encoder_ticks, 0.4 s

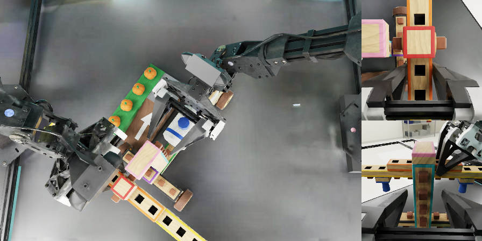R joints -17 27 19 -76 -76 43, -55 38 181, -81 58 -1, 58 81 0, 50. L joints -15 -14 37 -17 40 31, -128 132 176, -30 -40 -87, -81 59 1, 31. Camera -167 -22 774, 25 5 -97, 3 -100 -4
1853,2353,2264,1182,1178,2534,50,1873,1889,2470,1859,2505,2401,31

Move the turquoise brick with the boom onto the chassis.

1907,2375,2235,1230,1214,2529,50,1873,1889,2470,1859,2505,2401,0
